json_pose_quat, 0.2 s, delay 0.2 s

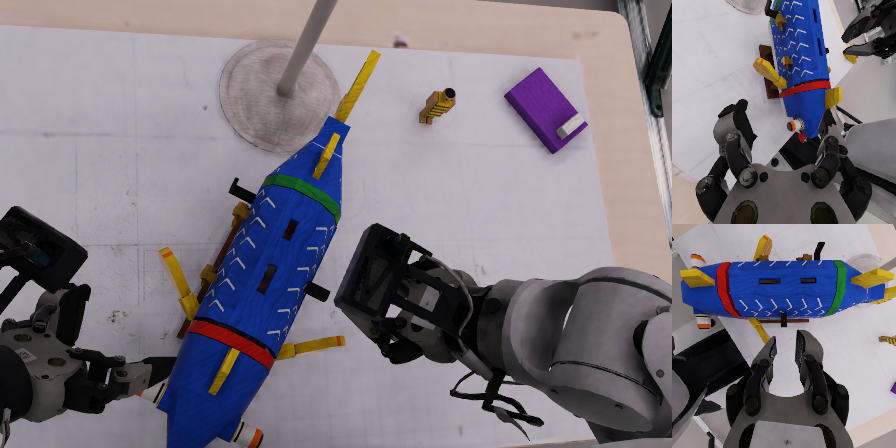R 268 -25 164, 31 53 -79, 88 -47 3, 26. L 241 184 155, 34 -73 -59, -54 -66 52, 90. Camera 147 199 852, 26 -28 -92, -8 -96 27
{"right": {"position": [0.268, -0.025, 0.164], "rotation": [0.155, -0.808, -0.493, -0.284], "gripper": 0.026}, "left": {"position": [0.241, 0.184, 0.155], "rotation": [0.360, 0.869, -0.199, 0.276], "gripper": 0.090}}

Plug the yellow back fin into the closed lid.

{"right": {"position": [0.267, -0.023, 0.164], "rotation": [0.159, -0.811, -0.486, -0.285], "gripper": 0.027}}
